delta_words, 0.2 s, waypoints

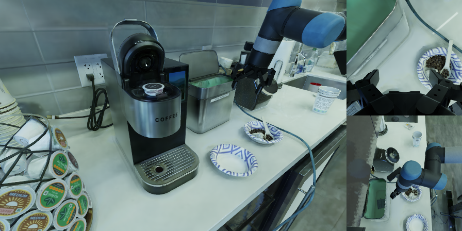R 286 232 624, -12 98 17, 98 14 -12, 85. Camera 435, 0 49 87, 100 -1 0

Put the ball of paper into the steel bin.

R right 32 down 65 near 19 tipnear 6 cw 22 open 1
